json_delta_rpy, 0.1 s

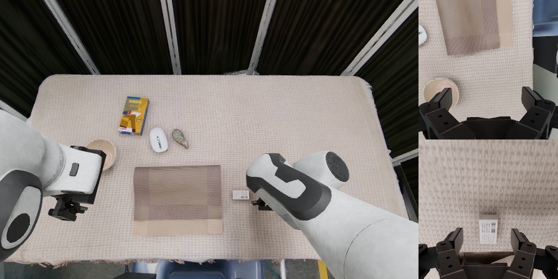R 385 -186 65, -2 34 -94, -100 -5 1, 60. L 330 246 297, 0 3 -100, -100 4 0, 85. Camera 243 -24 842, 38 0 -93, 5 -100 2

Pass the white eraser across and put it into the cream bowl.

{"right": {"position": {"x": -0.3, "y": 2.5, "z": -5.1}, "grip": 0.71}}
